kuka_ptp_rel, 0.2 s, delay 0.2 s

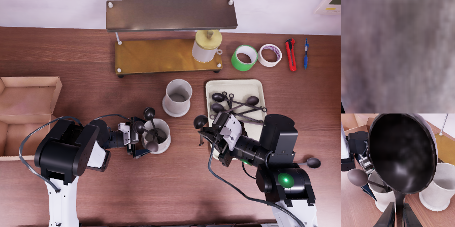R joints 0 63 51 -32 -48 -35, 285 -117 256, 46 76 -46, 85 -53 -3, 10. L joints -13 138 38 89 73 11, 313 16 51, 8 -100 -5, -100 -8 0, 84. Camera 150 2 864, 29 -5 -96, -1 -100 5

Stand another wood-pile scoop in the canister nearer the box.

R: PTP_REL {A1 3.89, A2 3.81, A3 1.33, A4 6.17, A5 -3.07, A6 -0.70}
R: GRIP(0.0)
L: GRIP(70.1)
